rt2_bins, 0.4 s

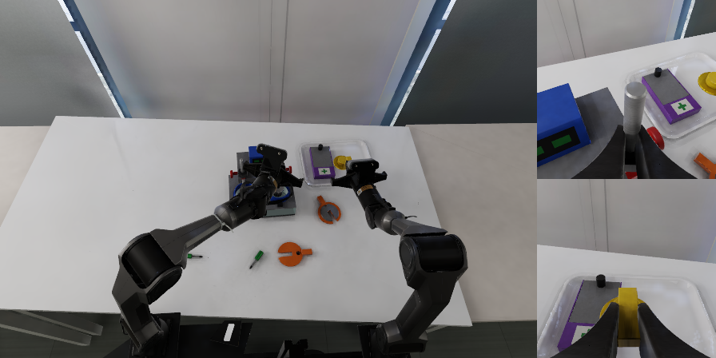R 487 -236 150, 94 16 -31, 17 -99 1, 14. L 429 -11 221, 84 -27 -48, -31 -95 -2, 10. Camera -107 9 960, 55 1 -84, 4 -100 1

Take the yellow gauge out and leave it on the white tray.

0 151 106 109 129 128 118 255 129 128 123 128 128 128 241
